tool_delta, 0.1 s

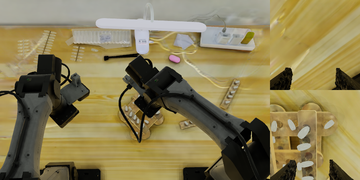R 49 875 227, -6 100 8, 71 -1 71, 42. L -216 856 192, 0 100 -1, 72 -1 -70, 54. Camera 967, 0 96 30, 100 0 0

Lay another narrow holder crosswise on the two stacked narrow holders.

R471531470499500509501 L500500500500500500501
